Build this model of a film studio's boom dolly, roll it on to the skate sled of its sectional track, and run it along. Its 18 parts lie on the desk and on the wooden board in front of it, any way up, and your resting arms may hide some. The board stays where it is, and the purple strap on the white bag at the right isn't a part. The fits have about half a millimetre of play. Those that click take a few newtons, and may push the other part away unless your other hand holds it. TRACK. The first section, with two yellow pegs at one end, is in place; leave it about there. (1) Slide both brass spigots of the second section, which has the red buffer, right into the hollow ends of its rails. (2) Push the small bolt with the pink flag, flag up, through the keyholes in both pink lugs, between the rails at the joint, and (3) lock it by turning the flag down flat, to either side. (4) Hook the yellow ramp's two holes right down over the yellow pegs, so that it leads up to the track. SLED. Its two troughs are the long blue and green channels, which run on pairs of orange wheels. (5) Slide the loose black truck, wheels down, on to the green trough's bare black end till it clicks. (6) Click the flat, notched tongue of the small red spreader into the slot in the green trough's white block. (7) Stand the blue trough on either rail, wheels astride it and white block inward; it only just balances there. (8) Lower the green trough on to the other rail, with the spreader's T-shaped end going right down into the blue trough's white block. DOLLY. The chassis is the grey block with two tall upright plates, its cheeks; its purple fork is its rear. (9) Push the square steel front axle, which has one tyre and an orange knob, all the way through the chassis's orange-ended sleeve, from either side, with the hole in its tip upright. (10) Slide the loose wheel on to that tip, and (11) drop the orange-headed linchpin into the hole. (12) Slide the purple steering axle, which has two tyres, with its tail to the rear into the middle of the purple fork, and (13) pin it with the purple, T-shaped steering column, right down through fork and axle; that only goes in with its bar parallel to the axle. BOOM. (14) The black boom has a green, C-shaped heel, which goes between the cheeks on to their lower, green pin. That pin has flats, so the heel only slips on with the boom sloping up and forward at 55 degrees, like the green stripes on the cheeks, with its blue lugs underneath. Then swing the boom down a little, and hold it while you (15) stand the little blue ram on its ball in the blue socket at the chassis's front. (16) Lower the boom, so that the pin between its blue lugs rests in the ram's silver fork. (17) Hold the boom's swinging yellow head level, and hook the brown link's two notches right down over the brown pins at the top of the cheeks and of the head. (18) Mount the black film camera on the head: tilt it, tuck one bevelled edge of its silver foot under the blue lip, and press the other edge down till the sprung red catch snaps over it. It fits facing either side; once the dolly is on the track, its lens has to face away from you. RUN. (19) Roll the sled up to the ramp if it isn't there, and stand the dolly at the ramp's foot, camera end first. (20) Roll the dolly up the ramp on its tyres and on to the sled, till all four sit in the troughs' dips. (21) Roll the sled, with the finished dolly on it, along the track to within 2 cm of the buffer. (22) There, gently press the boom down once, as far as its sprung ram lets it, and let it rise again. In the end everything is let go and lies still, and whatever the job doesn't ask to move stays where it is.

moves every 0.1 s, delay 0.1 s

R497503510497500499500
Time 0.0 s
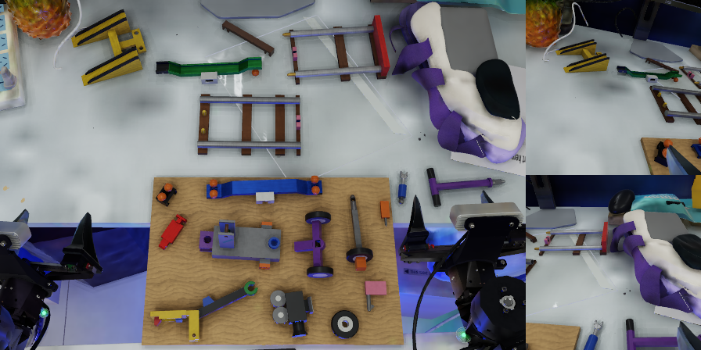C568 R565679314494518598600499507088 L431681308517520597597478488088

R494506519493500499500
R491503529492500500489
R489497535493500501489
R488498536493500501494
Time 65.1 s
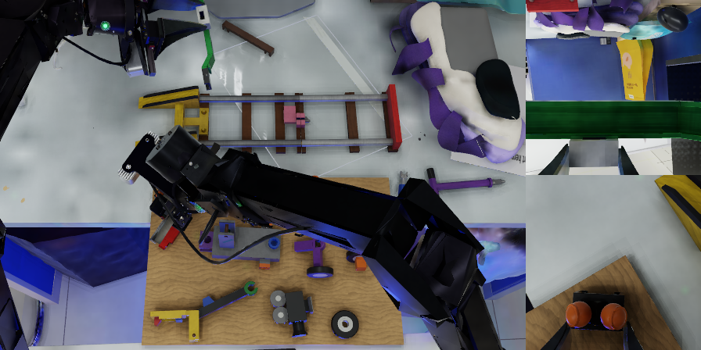C568 R464708323455586526550500587029 L482655367592534521481490598028

R500504500499500499472
R500504499
R501503499
R501503499
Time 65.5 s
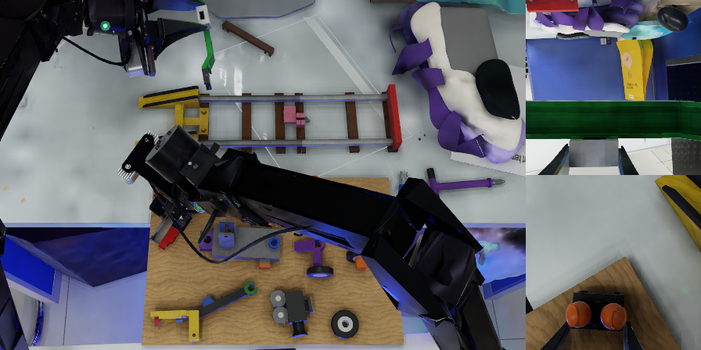C568 R464708323455586525550500587029 L482655367592534521481490598028

R501502499
R501502499
R501502499
R501502500
R501502499
R501502499
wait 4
R501498500
R500495500
R500486499
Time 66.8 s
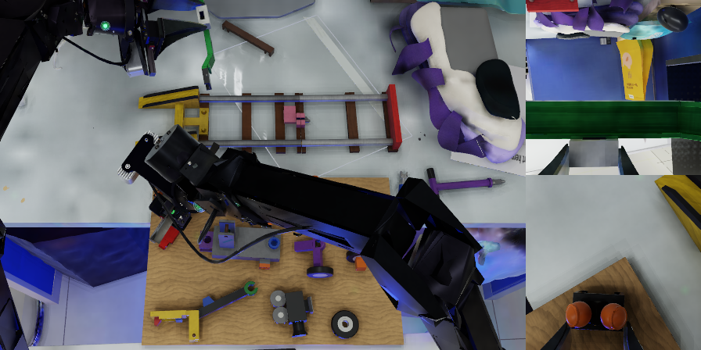C568 R464708323455586525550500587029 L482655367592534521481490598028

R500476500500500501490
R501470499499503507490
R500465498498506513490
R500469498496508517490
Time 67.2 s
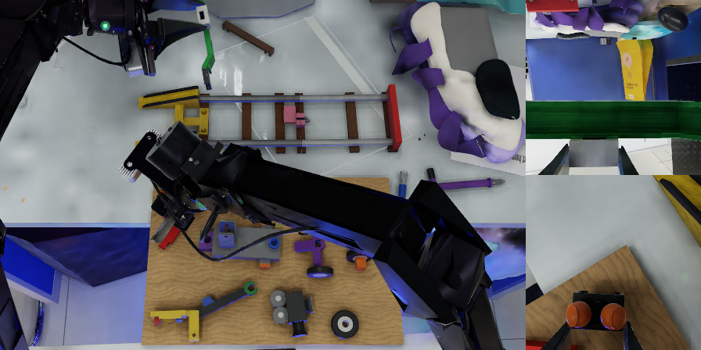C568 R466704321455586523552503586029 L482655367592534521481490598028

R500473498495509518490
R500474499495509520490
R499473500495509520490
R498473502495510521490
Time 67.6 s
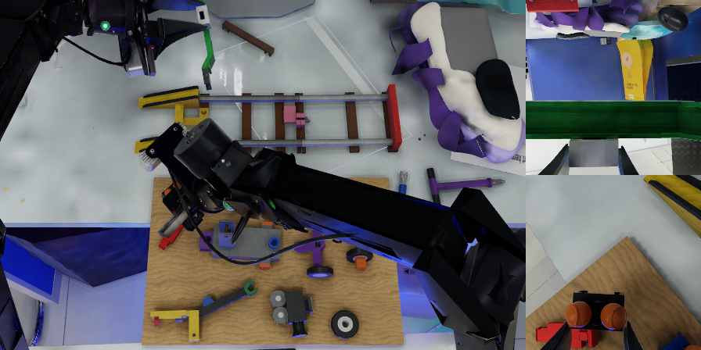C568 R469698319444580522559521578029 L482655367592534521481490598028

R498474503495510520490
R498474505495509520490
R498474506495509521490
R499474507494508521490
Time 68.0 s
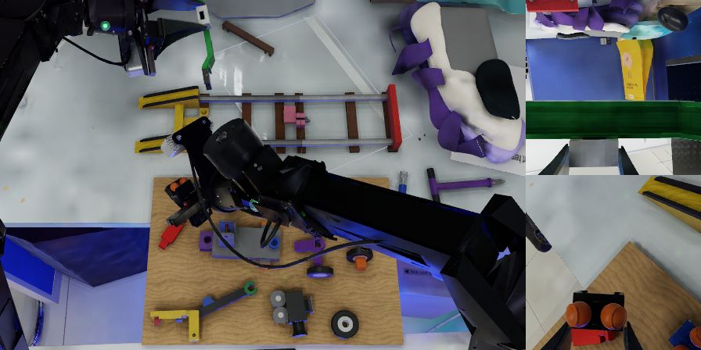C568 R471694320432570523563540566029 L482655367592534521481490598028

R499474508494508521490
R499474509495508521490
R499474509495508520490
R500473511494507520490 L500509500500501499490
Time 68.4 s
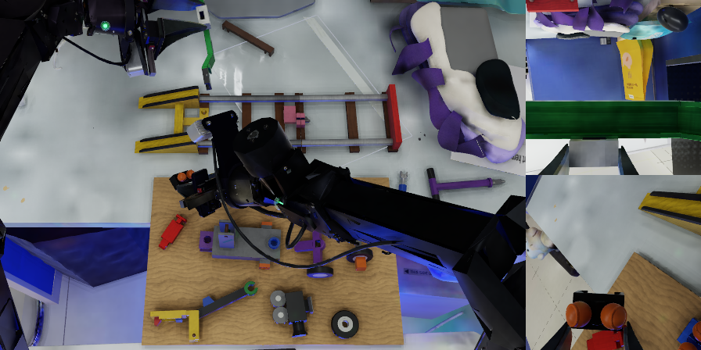C568 R473691322422557524560560553029 L482655367592534521481490598028

R501473512494507521490 L501519500500501497490
R503473513495507521490 L501526501500501497490
R503473513495506521490 L500525502500500497490
R504472515495506521490 L499514502
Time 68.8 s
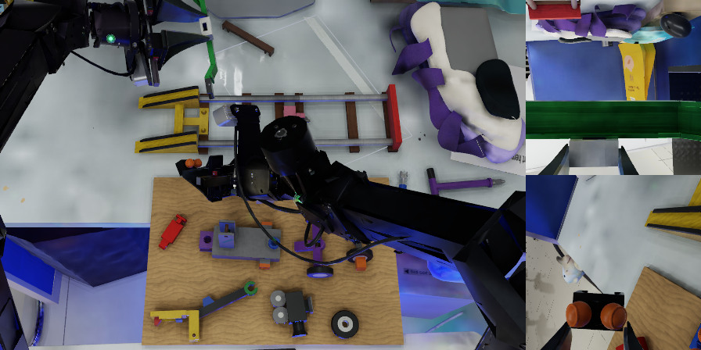C568 R475687325414543527551577538029 L483662367593532521481490598028

R505473515494505521490 L499505501
R507475516494505520490
R509474517494505520490
R510474516496504518490
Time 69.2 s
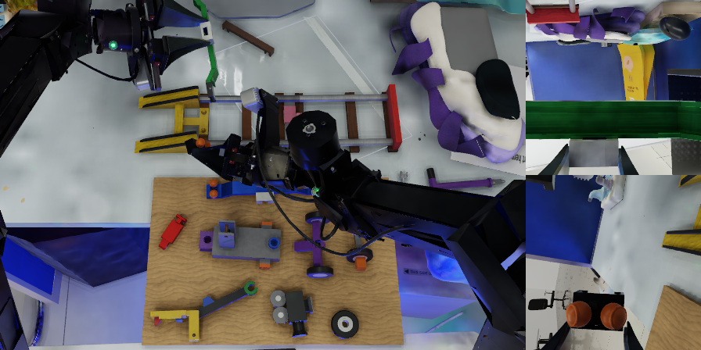C568 R478682331409528531536590524029 L482665367593530521481490598028

R509475513498503515490
R507478510499502512490
R505481508500501510490
R504484506501500507490
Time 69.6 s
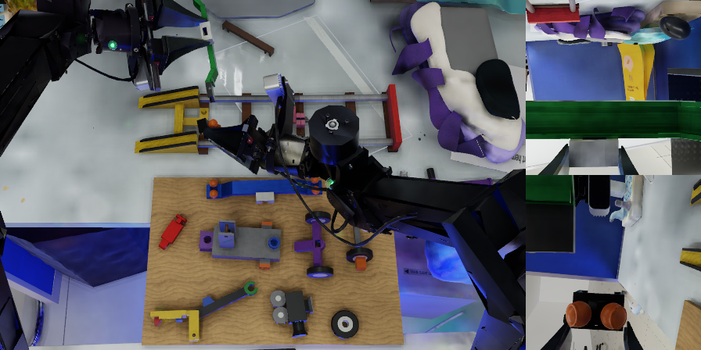C568 R482678336407517534523596515029 L482665367593530521481490598028

R503484505502500506490
R503484504502500506490
R504485505502501506490
R505485506502501506490
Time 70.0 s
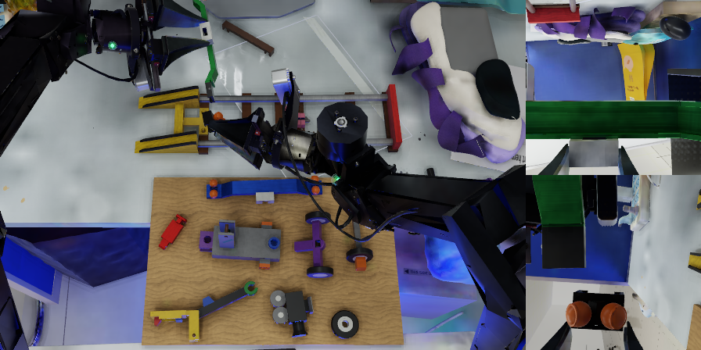C568 R483676338407513535518598512029 L482665367593530521481490598028

R504486505502501505490
R501487503503500503490
R499488501503499502490
R499489500504499502490
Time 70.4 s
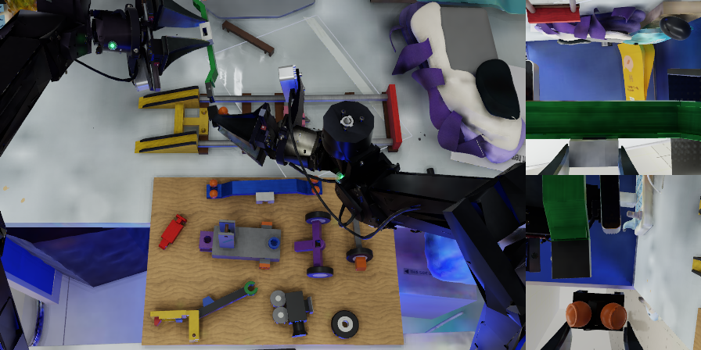C568 R485675339407511536515598509029 L482665367593530521481490598028

R499488501504499502490
R499488501504500502490
R499490501503500502490
R500492501503500501490
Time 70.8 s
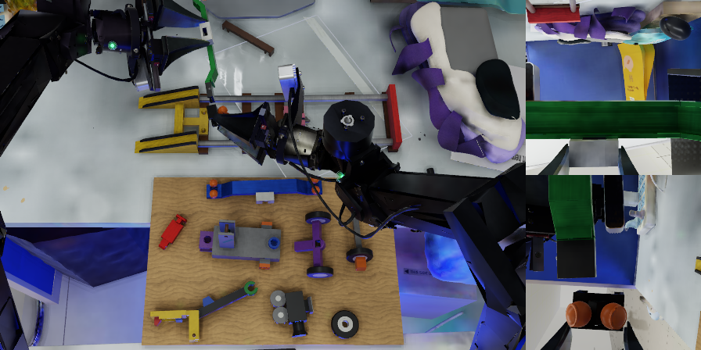C568 R484674339407510535514598511029 L482665367593530521481490598028

R500495500
R500497500
hold
hold
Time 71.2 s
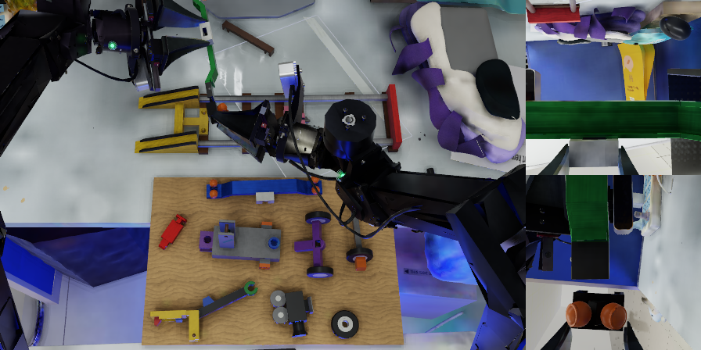C568 R484672339407508536513598512029 L482665367593530521481490598028

hold
R500498501501500501490
R500497502502499502490
R500497503502499502490
R499499503502499502490
hold
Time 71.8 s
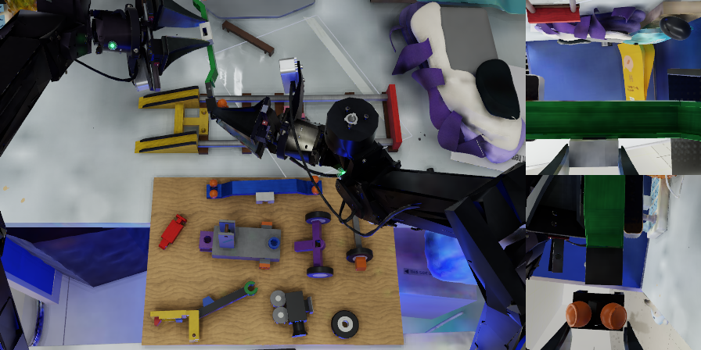C568 R484670340407505535511598516029 L482665367593530521481490598028

R500502500
R500503500
R500503500
R500503500
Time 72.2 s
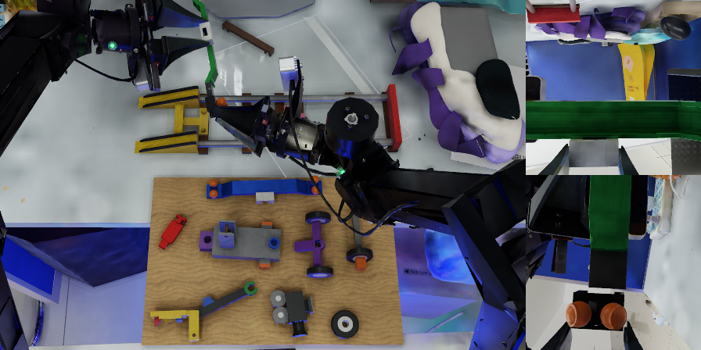C568 R484670340406504535510598517029 L482665367593530521481490598028

hold
hold
hold
hold
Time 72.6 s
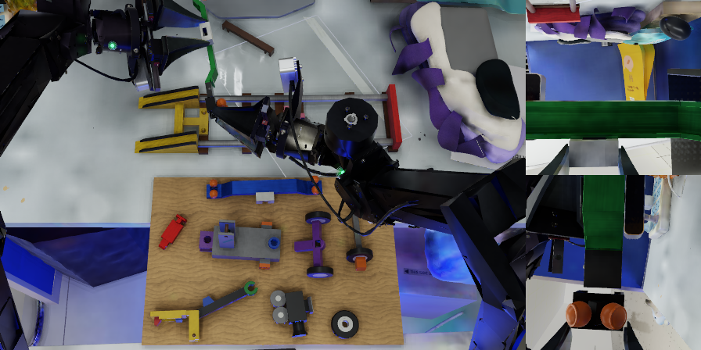C568 R484671340406504535510598516029 L482665367593530521481490598028

hold
R500501501
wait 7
R500500501
R500500502
R500500504
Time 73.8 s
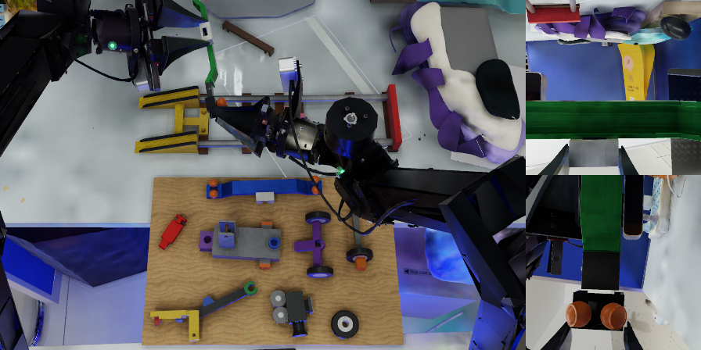C568 R484671340406504535510598516029 L482665367593530521481490598028

R500500505
R500500506
R500500507
R500500509
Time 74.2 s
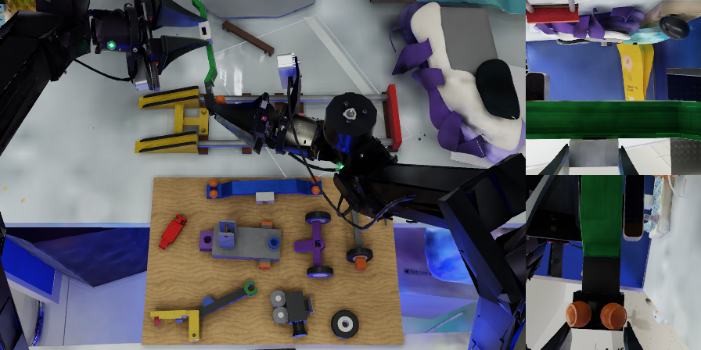C568 R484671341406504533510598516029 L482665368593530521481490598028

R500499511 L502501498
R501499510 L503501497
R501498511500503500490 L504500496
R501497513500504500490 L504500495
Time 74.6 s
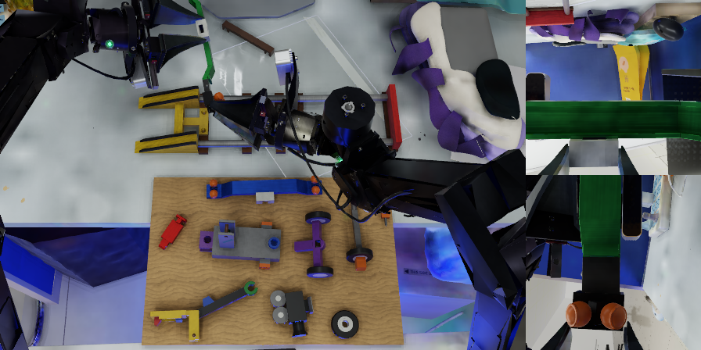C568 R483671343405504531510598516029 L481665369592531523479489597028

R501497513501504500490 L505500495
R501496512501505500490 L505499494499503498490
R500499506 L499499502
R499499505 L497499503
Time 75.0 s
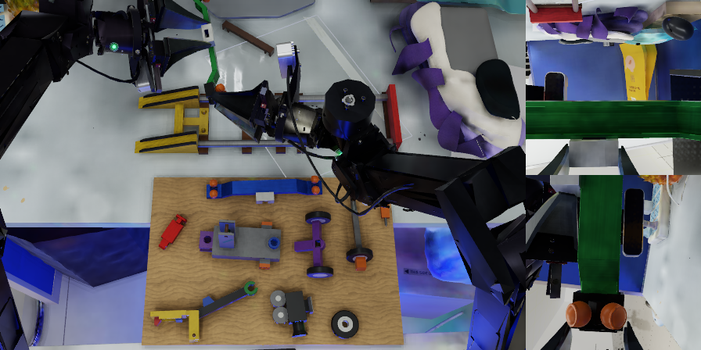C568 R484671346406504533510598516029 L483665367593530520482491598028

R499499505 L498499502
R500500504
R500500503
R500500503
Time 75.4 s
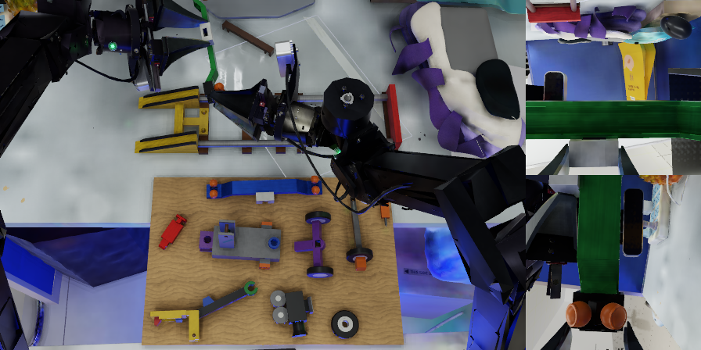C568 R483670346406504533510598516029 L482665367593530521481490598028

R500500503
R500500503
R500500502
hold
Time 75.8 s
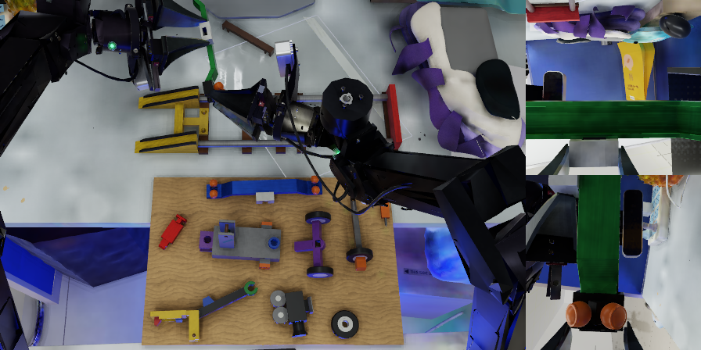C568 R483670346406504534510598516029 L482665368593529521481490598028

hold
hold
R501500501500500500514
R501500501500500500508
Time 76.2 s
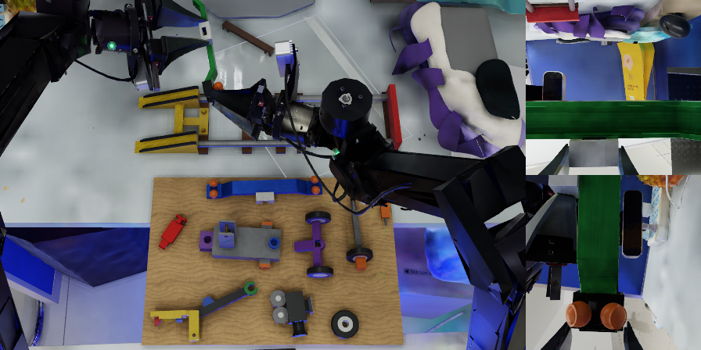C568 R483670346406504535510598516029 L482665368593529521481490598028

R500500501500500500506
R500502497 L496501504
R500502496 L495501506501497502490
R500501497 L497501505501497502490
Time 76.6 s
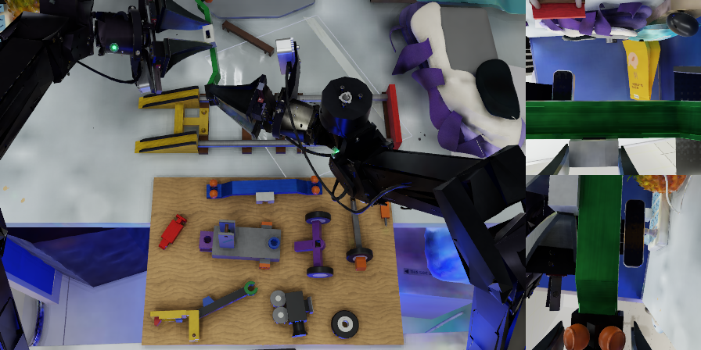C568 R483670348407504536510598516036 L483664366594528519483491598028

R500501497 L498501503
L499500502
R503500497
R506499496
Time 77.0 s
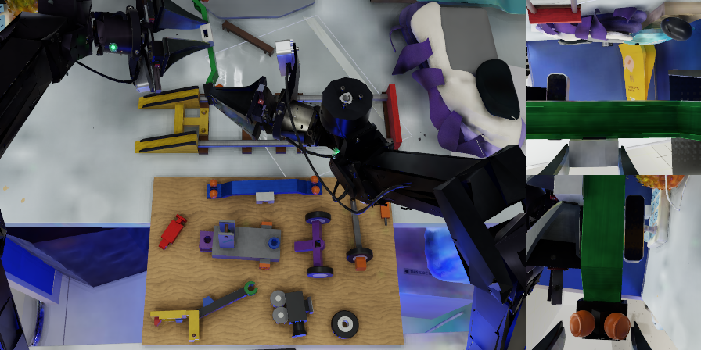C568 R483671347406505535511598516036 L482665367593530521481491598028

R513497493501499500500
R519494490
R518491485505495497500
R513489481508492495500
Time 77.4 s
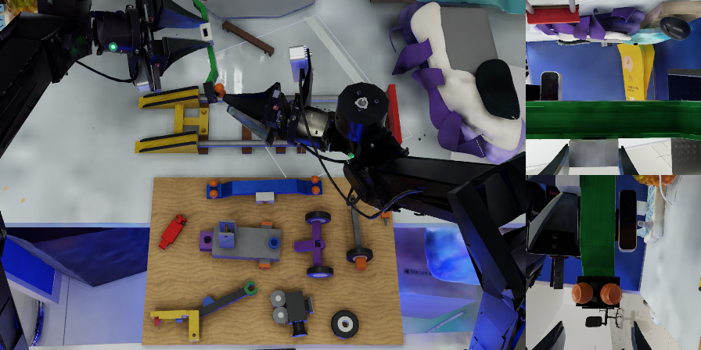C568 R489671344406506534512598516036 L482665367593530521481490598028

R505490478511489492500
R500493477512488489500
R498495476513489488500
R497496477514490488500
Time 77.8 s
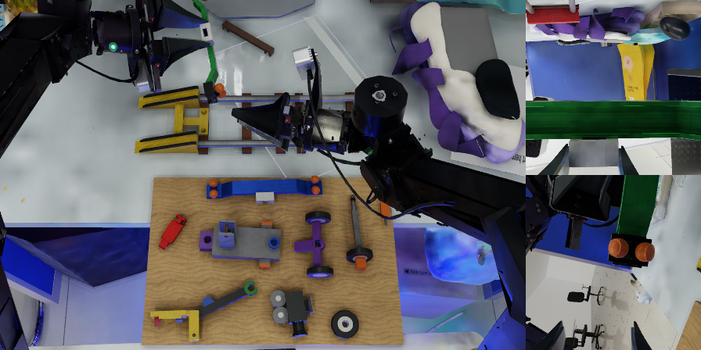C568 R491667337403511523518594530036 L482665367593530521481490598028

R496497477515491488500
R495498477516492488500
R495500479516493487500
R496501481515494487500
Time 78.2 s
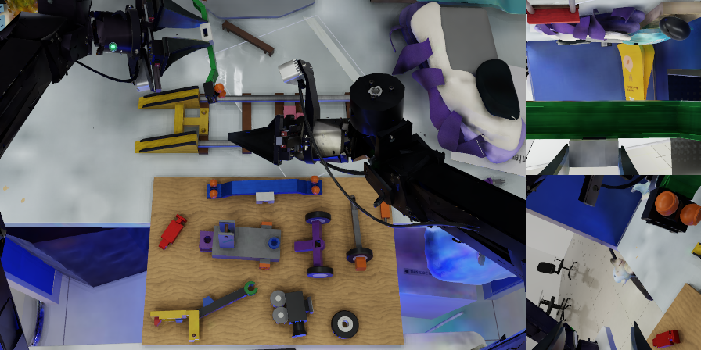C568 R490666328403521515526583550036 L482665367593530521481490598028

R496503483515494487500
R496503484515493487500
R496504485515493486500
R496503486514493486500
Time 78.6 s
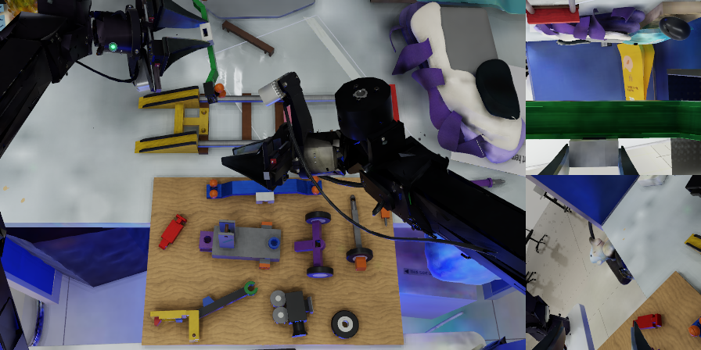C568 R489666321406533512532567567036 L482665367593530521481490598028

R496505487514492486500
R496505487513492486500
R496506488513492486500
R497506488513491486500
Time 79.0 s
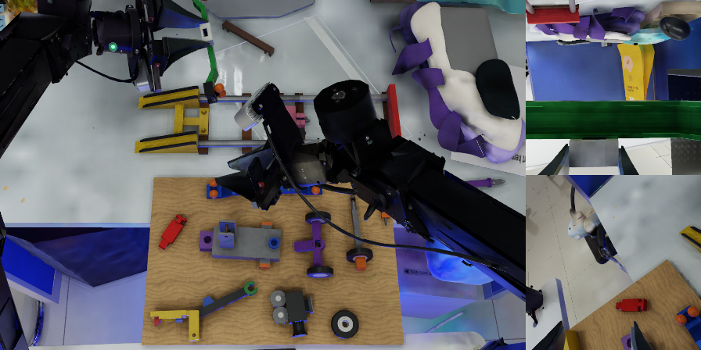C568 R487668316412546509534549580036 L482665367593530521481490598028

R497507489512490486500
R497507489512490486500
R496508490511490486500
R497509490510489486500
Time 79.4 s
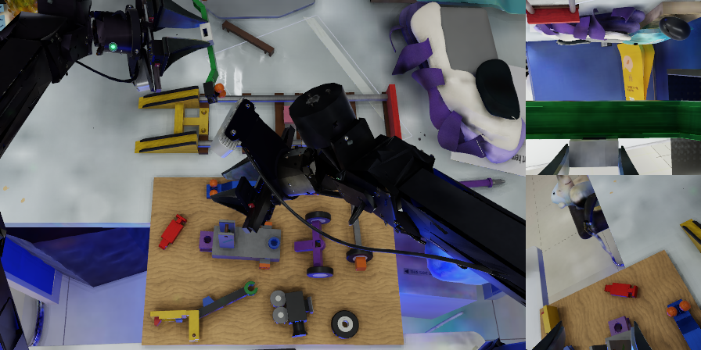C568 R486670312419558507529530591036 L482665367593530521481490598028

R497509491510489486500
R497510491510488486500
R496510492510488486500
R497510493510488487500
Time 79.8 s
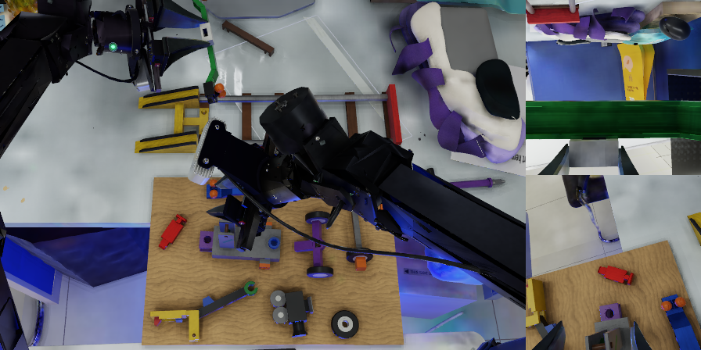C568 R484673308429570505519513597036 L482665367593530521481490598028

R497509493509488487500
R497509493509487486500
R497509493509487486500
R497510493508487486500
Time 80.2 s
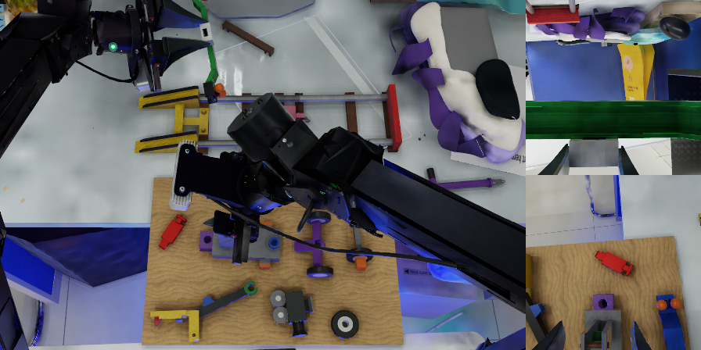C568 R482676306439579504504498600036 L482665367593530521481490598028

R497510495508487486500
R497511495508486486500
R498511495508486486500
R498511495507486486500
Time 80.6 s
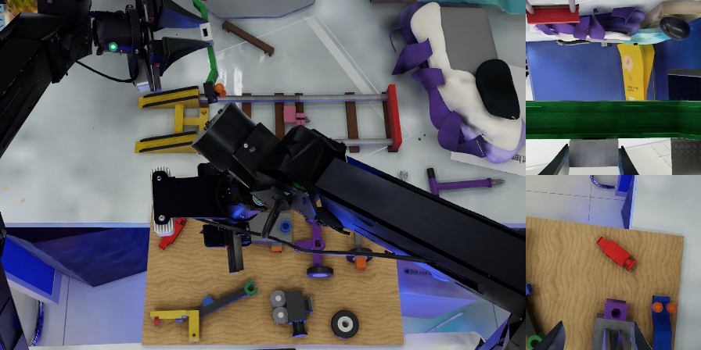C568 R480679304452588504485487598036 L482665367593530521481490598028

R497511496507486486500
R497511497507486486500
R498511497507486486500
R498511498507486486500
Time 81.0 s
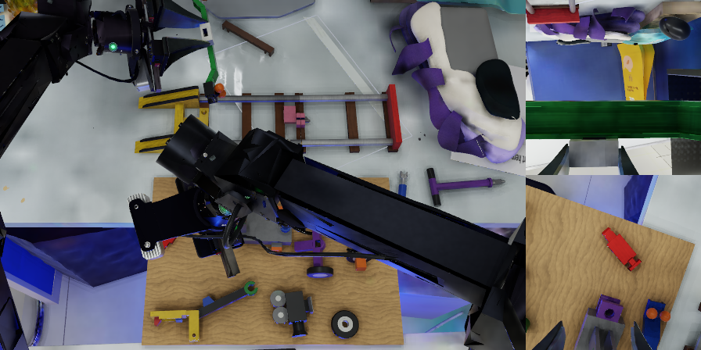C568 R478683303466594506466482592036 L482665367593530521481490598028

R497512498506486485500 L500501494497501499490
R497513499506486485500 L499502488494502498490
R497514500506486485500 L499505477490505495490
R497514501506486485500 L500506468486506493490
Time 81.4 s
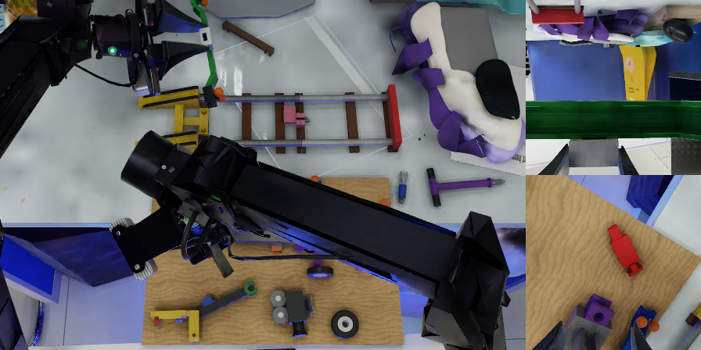C568 R475688303480597510447481582036 L482666365593530519481494598028

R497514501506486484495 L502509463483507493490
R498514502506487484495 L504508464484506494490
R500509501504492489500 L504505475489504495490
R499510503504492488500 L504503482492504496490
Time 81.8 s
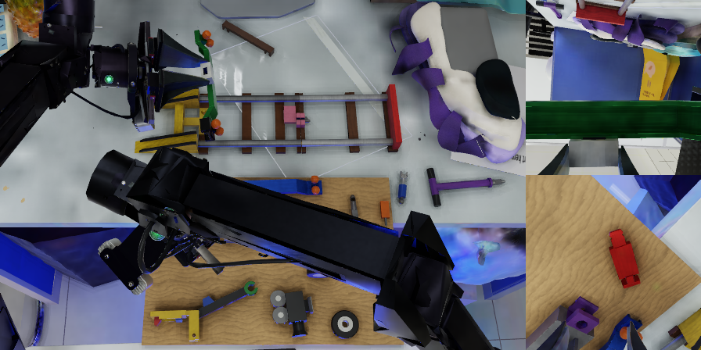C568 R472693304493599516431484571032 L483670353596526509487513598028

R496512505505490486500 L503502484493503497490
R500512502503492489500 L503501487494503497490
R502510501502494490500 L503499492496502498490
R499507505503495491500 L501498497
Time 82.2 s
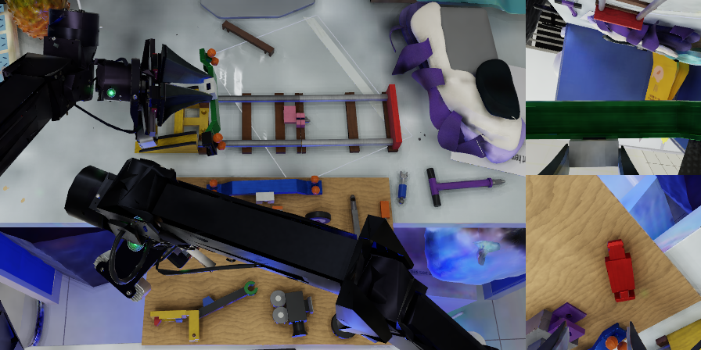C568 R469697305503598520423489563032 L484671349597524506489520597028

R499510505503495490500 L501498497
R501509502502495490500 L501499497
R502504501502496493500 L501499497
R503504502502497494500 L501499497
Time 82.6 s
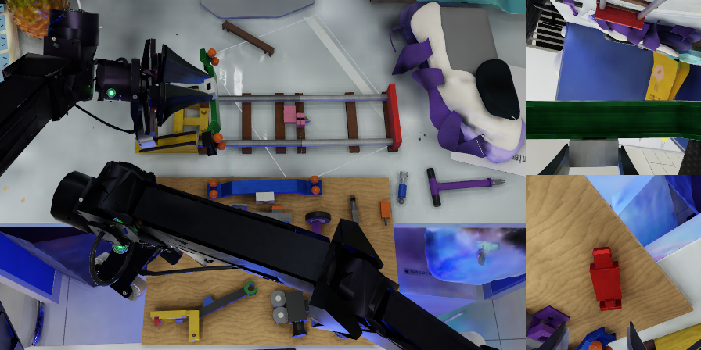C568 R467700307510596524419494558032 L484671349597524506489520597028

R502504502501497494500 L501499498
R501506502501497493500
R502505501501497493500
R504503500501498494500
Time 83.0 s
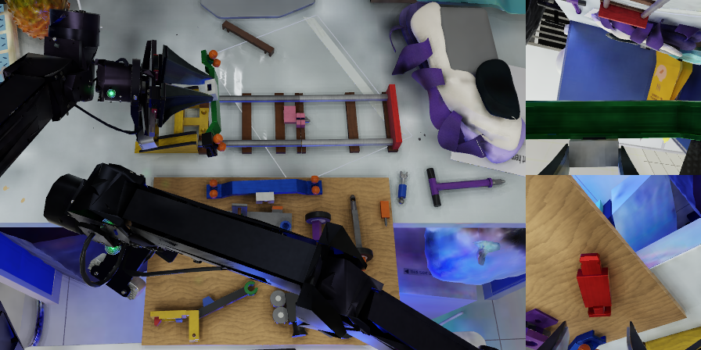C568 R466703309513596527416496555032 L484670348597523505490521597028

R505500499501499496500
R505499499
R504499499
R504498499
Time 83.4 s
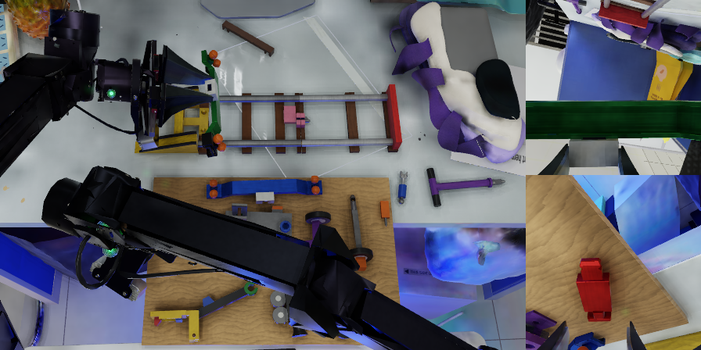C568 R466703309515595527416498554032 L484670348597523505490521597028

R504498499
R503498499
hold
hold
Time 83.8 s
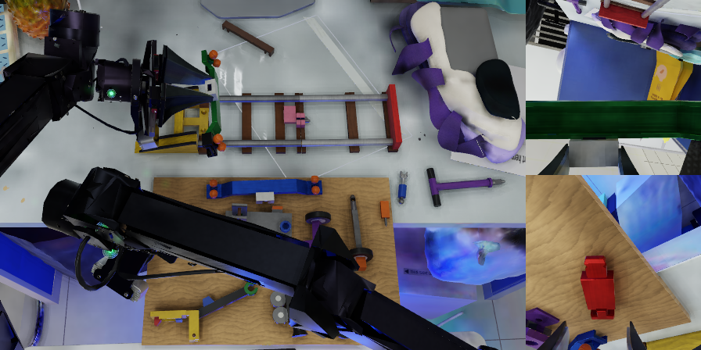C568 R467703309516595528415499553032 L484670348597523505490521597028

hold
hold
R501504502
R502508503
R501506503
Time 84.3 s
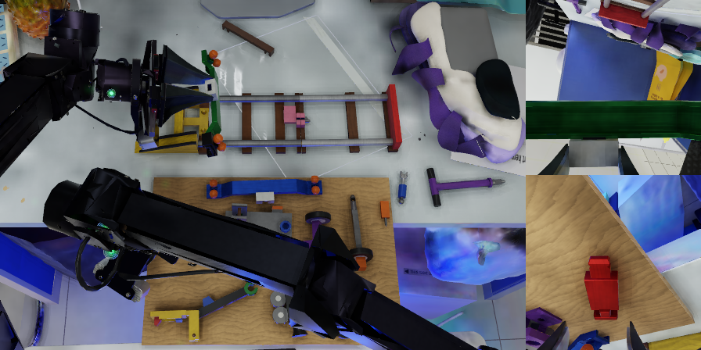C568 R468704309518594528415500553032 L484670348597523505490521597028

R499503504
R500504504
R501506504
R501506504
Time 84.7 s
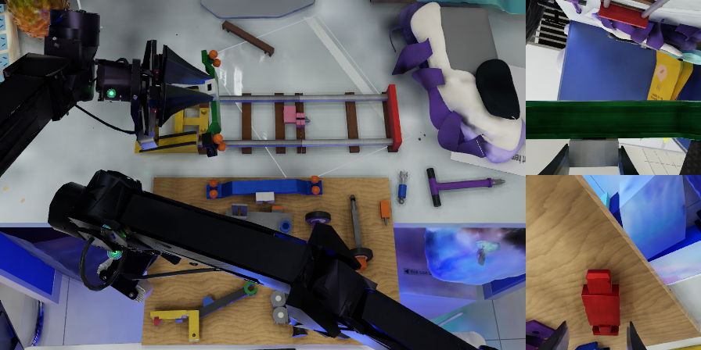C568 R468707309518594528415500553032 L484670348597523505490521597028

R500502503
R500502503
R500503503
R500502502499500501468
